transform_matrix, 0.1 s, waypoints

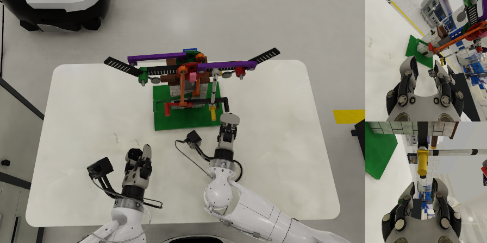R 519 -114 116, 97 -25 -1, 1 0 100, 38. L 413 151 173, 97 -18 -17, 1 -65 76, 40. Camera 186 53 897, 39 -2 -92, -6 -100 0
right matrix: 0.252 0.007 0.968 0.519 0.968 0.002 -0.252 -0.114 -0.004 1.000 -0.006 0.116; gripper: 0.038
left matrix: 0.247 0.011 0.969 0.413 0.740 -0.648 -0.181 0.151 0.626 0.761 -0.168 0.173; gripper: 0.040

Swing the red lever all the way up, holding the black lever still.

right matrix: 0.248 0.001 0.969 0.468 0.969 -0.004 -0.248 -0.134 0.003 1.000 -0.001 0.128; gripper: 0.040
left matrix: 0.248 0.018 0.969 0.413 0.739 -0.650 -0.177 0.151 0.626 0.760 -0.175 0.173
